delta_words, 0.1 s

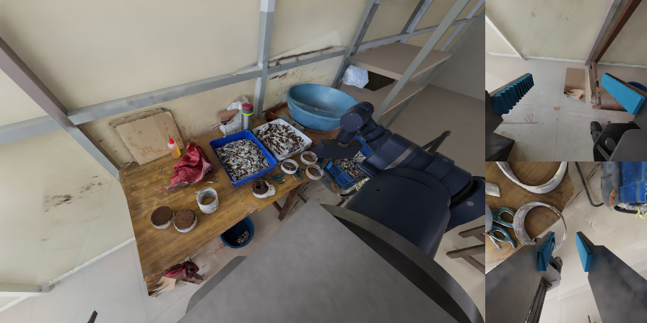R 414 598 486, -1 100 0, 100 1 1, 28. L -543 764 -78, -44 69 57, 78 -1 62, 92. Base. Head -38 50. Camera 656, 1 76 65, 100 -1 0

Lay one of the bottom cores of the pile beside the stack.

R down 10 tipaway 0 close 1 L right 0 B500500500
